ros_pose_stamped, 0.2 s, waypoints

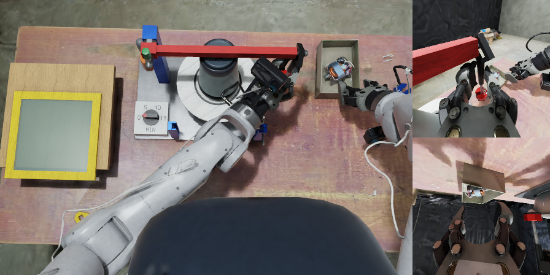R 497 -344 109, 54 17 -82, -32 95 -2, 63. L 503 -163 244, 76 -64 0, -64 -76 0, 15. Camera 188 23 1067, 17 0 -98, 3 -100 0
right_pose: {position: {x: 0.4965, y: -0.3439, z: 0.1087}, orientation: {x: -0.157, y: 0.942, z: 0.039, w: 0.293}}
right_gripper: {position: 0.0632}
left_pose: {position: {x: 0.5029, y: -0.1628, z: 0.2442}, orientation: {x: 0.664, y: -0.243, z: 0.664, w: 0.242}}
left_gripper: {position: 0.0147}

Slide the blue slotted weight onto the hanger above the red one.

right_pose: {position: {x: 0.5012, y: -0.3865, z: 0.1022}, orientation: {x: -0.009, y: 0.954, z: -0.003, w: 0.300}}
right_gripper: {position: 0.0645}
left_pose: {position: {x: 0.5031, y: -0.1630, z: 0.2444}, orientation: {x: 0.666, y: -0.239, z: 0.665, w: 0.240}}
left_gripper: {position: 0.0000}
